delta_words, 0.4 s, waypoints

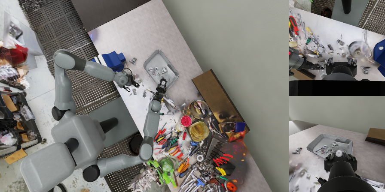R 182 1251 215, 30 62 73, 90 6 -43, 37. L -69 1194 206, 31 95 2, -72 23 65, 81. Camera 1325, 0 100 7, 100 0 0

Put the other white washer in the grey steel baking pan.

R right 1 down 10 away 7 tipaway 0 close 10 L right 0 tipaway 0 open 1
